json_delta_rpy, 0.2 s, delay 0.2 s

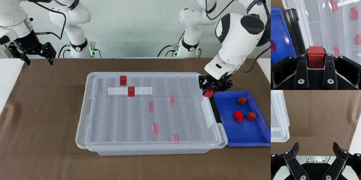R 534 -402 354, -8 -1 -100, 2 -100 1, 88. L 609 304 249, 0 -3 -100, -20 -98 3, 32. Camera 1062 -44 886, -59 4 -80, 2 100 3

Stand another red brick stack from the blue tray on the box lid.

{"left": {"position": {"x": -9.0, "y": -28.7, "z": -0.4}, "rotation": {"roll": 0.0, "pitch": 0.1, "yaw": 0.9}, "grip": 0.00}}
